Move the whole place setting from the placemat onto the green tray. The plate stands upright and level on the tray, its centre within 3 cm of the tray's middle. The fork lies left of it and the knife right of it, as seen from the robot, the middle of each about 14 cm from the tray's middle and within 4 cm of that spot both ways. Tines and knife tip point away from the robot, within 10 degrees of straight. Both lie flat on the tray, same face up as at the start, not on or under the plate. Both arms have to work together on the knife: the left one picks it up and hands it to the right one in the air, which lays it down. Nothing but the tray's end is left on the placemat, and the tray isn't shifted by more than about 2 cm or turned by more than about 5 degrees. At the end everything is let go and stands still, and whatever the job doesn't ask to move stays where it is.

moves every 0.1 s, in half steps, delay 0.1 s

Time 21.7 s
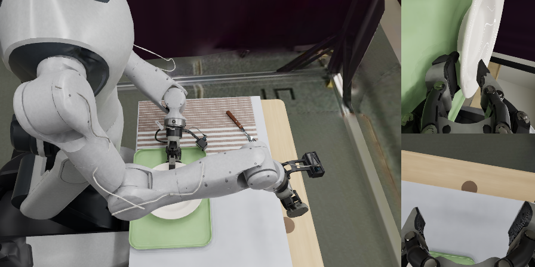C554 R569756376555583511521499402121e457710357 L477794419500543410497410457023e424713495

hold
hold
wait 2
L500492528
L501482559
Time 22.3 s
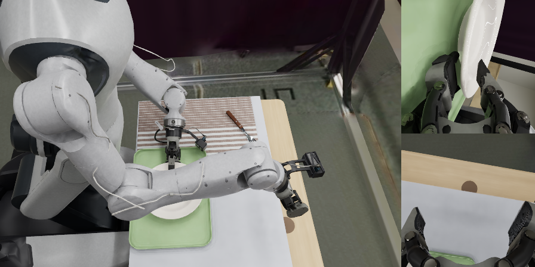C554 R569756376555583511521499402121e457710357 L476793419499543410497410457023e423713496

L504486564
L517490560510506497515
L529490560515514492515
L550492563522520486509
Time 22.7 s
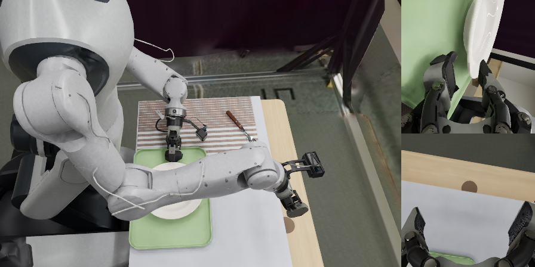C554 R569756376555583511521499402121e457710357 L477791431497546411495411454032e422712502

L555498558528524486500
L558496552528524486500
L558496552528524486500
L558496552528526486500
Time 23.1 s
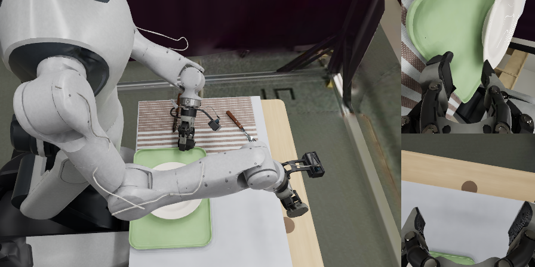C554 R569756376555583511521499402121e457710357 L488791443487564425477424439037e432710507

L558496552528526486500
L559498554528524486500
L557498554528524488500
L557498554528524488500e563474517
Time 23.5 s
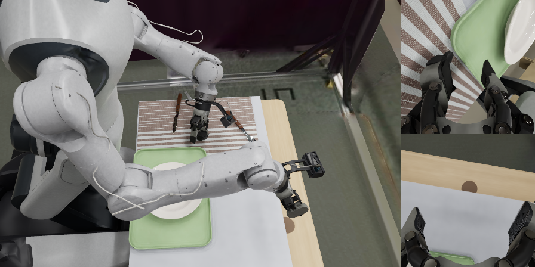C554 R569756376555583511521499402121e457710357 L498790452482577439461438432037e442708509

L559496554528526486500e563470517
L557498558528526486500
L557498556528526488500
L557498554528524488500
